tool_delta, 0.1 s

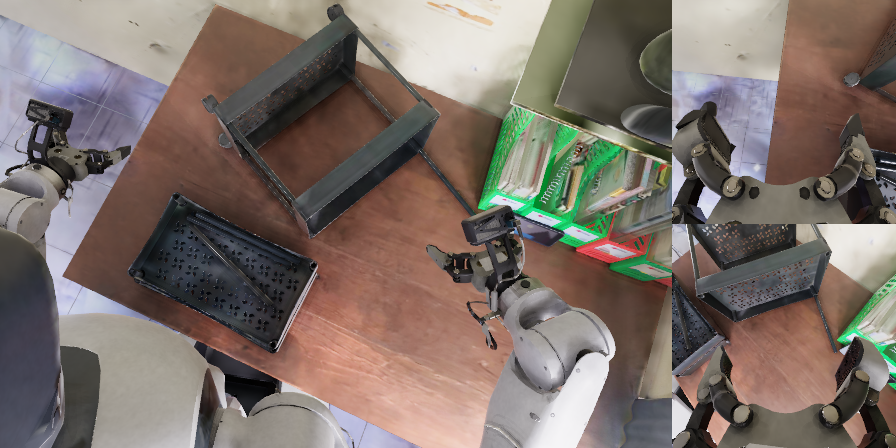R 212 757 159, -35 57 75, 92 6 38, 121. L -469 872 374, 23 57 79, 96 1 -29, 121. Camera 1070, 1 98 22, 100 -1 0

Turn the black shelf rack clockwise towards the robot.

R514523535506495499500
